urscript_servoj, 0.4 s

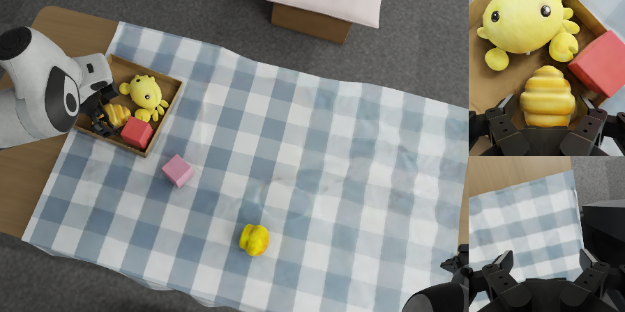R joints -8 -29 -6 -157 -4 128 48, 350 -338 244, 0 0 -100, -97 24 0, 85. L joints 21 33 -10 -118 -11 155 32, 597 347 34, 11 -16 -98, -81 -58 0, 76. Camera 267 -35 903, 33 8 -94, 24 -97 0
servoj([-0.1433, -0.5026, -0.1088, -2.7409, -0.0666, 2.2377, 0.8352]) # right
rq_move(0) # right
servoj([0.3692, 0.5740, -0.1770, -2.0651, -0.2006, 2.7011, 0.5652]) # left
rq_move(26) # left

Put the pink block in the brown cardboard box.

servoj([0.3661, 0.4629, -0.1775, -2.1126, -0.2075, 2.6414, 0.5403]) # left
